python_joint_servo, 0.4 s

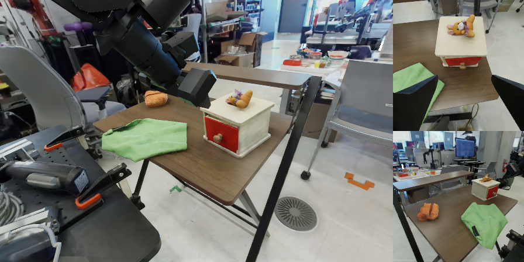R joints -23 110 77 -20 -13 -16, 468 -152 180, 63 -1 -77, -3 -100 -1, 85. Camera 211 -459 341, 55 65 -52, 73 -68 -8
arm.servo_j([-0.393, 1.914, 1.352, -0.356, -0.230, -0.281])
arm.gripper.move(0.085)

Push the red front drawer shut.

finish()
